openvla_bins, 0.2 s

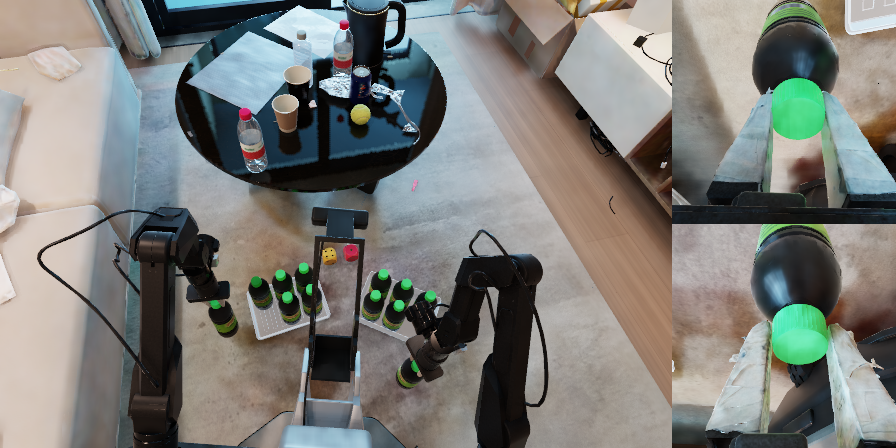R 213 374 1022, -10 56 82, 40 78 -48, 30. L -341 226 1101, -1 61 79, 99 -9 8, 30. Camera 1309, 2 -53 -85

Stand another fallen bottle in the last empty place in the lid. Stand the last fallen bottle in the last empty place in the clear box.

128 126 122 125 127 128 64 128 125 123 127 128 128 66
